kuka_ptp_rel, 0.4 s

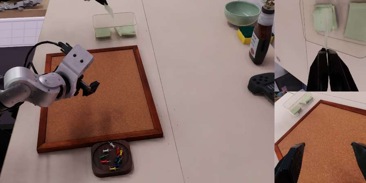R joints -30 -50 3 -6 52 53 43, 311 -110 109, 42 81 -41, 73 -56 -38, 66. L joints -52 82 -46 -1 0 24 -50, 357 289 114, 56 4 -83, -82 -6 -56, 1. Camera 396 -746 592, 5 76 -65, 100 -8 -1

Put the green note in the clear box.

R: GRIP(66.0)
L: PTP_REL {A1 4.20, A2 -2.63, A3 -0.99, A4 -1.35, A5 1.09, A6 2.09, A7 5.17}
L: GRIP(0.0)
